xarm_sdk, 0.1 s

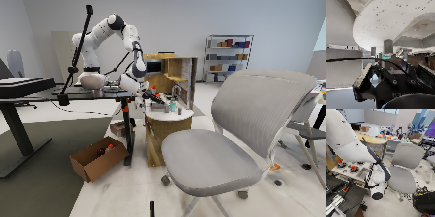R 584 -303 160, 80 24 -55, -28 96 0, 69. Camera 503 -1257 468, 9 93 -35, 100 -10 0
arm.set_servo_cartesian([583.8, -303.0, 160.4, -180.0, 56.8, -163.4])
arm.set_gripper_position(665)

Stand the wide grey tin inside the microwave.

arm.set_servo_cartesian([604.2, -304.8, 121.8, -179.9, 56.9, -163.4])
arm.set_gripper_position(663)
